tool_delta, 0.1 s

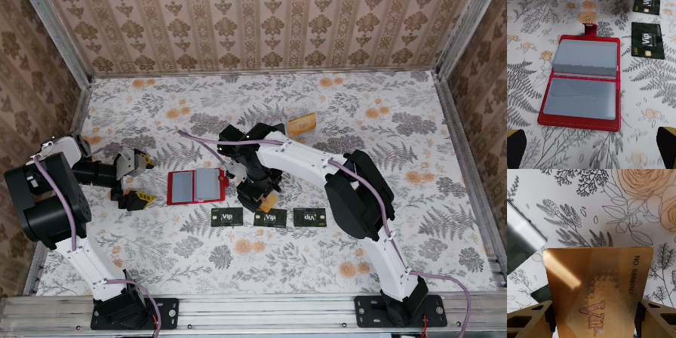R -10 896 441, 2 100 -1, 61 -1 79, 53. L -297 863 470, 80 58 14, 18 0 -98, 93. Camera 947, -3 86 50, 100 3 0

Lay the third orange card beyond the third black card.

R490527487500508476496 L500500500500500500501
